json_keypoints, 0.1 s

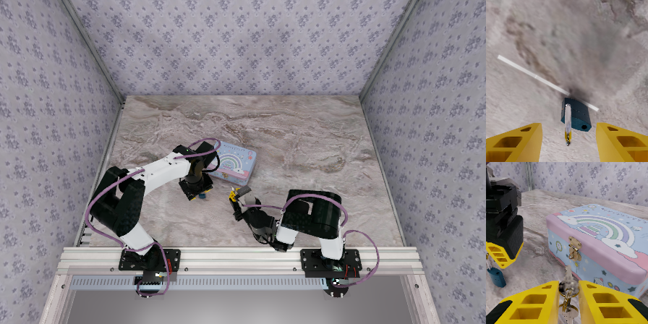R 212 18 84, 84 52 -13, 53 -85 2, 13. L 229 154 45, 0 0 -100, 53 -85 0, 39. Camera -164 -8 945, 50 0 -86, 0 -100 0
{"right": {"points": [111.0, -44.8, 98.9, 203.3, 32.2, 83.5, 221.0, 3.9, 84.2]}, "left": {"points": [229.2, 153.2, 165.0, 244.4, 128.8, 44.9, 213.5, 178.6, 45.2]}}

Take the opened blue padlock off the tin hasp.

{"right": {"points": [111.0, -44.8, 98.9, 206.8, 26.5, 83.7, 217.4, 9.6, 84.1]}, "left": {"points": [229.2, 153.3, 165.1, 241.5, 133.3, 45.0, 216.2, 174.3, 45.3]}}
